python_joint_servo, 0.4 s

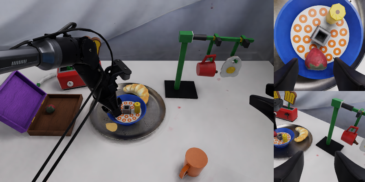R joints -25 53 -24 81 57 -111, 265 -249 247, 82 47 -32, 53 -84 10, 41. L joints -28 120 -91 -13 55 44, 398 68 75, 11 -24 -96, -88 -48 2, 47. Camera 17 -5 497, 73 0 -68, -1 -100 -1
right.servo_j([-0.435, 0.924, -0.424, 1.413, 0.999, -1.932])
right.gripper.move(0.041)
left.servo_j([-0.481, 2.093, -1.586, -0.233, 0.954, 0.764])
left.gripper.move(0.047)

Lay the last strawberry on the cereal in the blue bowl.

right.gripper.move(0.042)
left.servo_j([-0.423, 2.038, -1.620, -0.150, 1.057, 0.445])
